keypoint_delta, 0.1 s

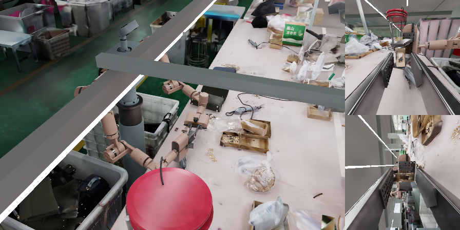R 120 1133 1441, 57 -1 82, 0 100 1, 38. L 122 1135 1466, -26 -1 -97, -97 0 26, 30. Camera 1286, 0 56 83, 100 0 0

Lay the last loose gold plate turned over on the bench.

R501499502500509500499495500 L502502501504502498496502500
